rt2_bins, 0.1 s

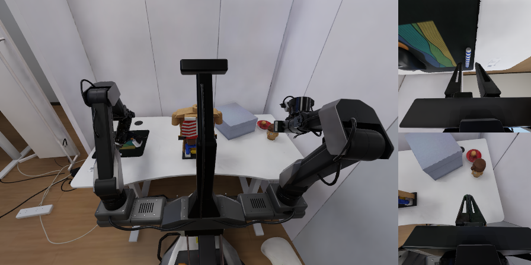R 247 -366 221, 76 -8 -64, -12 -99 -1, 0. L 314 440 54, 2 42 -91, -100 6 1, 28. Camera -367 25 673, 79 -2 -61, -3 -100 0

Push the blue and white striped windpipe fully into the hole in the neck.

0 128 128 128 128 128 128 255 128 128 128 128 128 128 179
